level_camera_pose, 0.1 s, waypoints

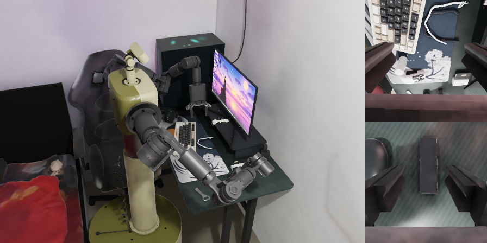R 270 1282 1276, -17 90 41, 93 1 37, 49. L 99 1118 1687, 6 97 -24, 98 -1 21, 76. Camera 1320, 0 56 83, 100 0 0
R567820569483590541593501537049 L525780672506597476598499521076

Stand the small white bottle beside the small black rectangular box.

R557815578483590541593500537060 L524780672507596474598498521078
